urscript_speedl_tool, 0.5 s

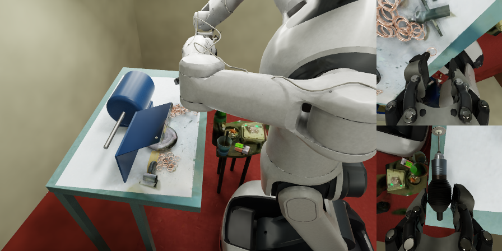R 76 561 973, -1 86 -51, -100 -1 -1, 44. L 48 589 749, 4 100 0, 82 -4 57, 32. Camera 626, 0 68 73, 100 0 0

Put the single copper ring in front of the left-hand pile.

speedl(in_tool([-0.001, -0.002, -0.002, 0.01, -0.01, 0.00]), a=5) # right
rq_move(255) # right
speedl(in_tool([0.001, -0.002, -0.001, 0.01, 0.01, 0.00]), a=5) # left
rq_move(190) # left
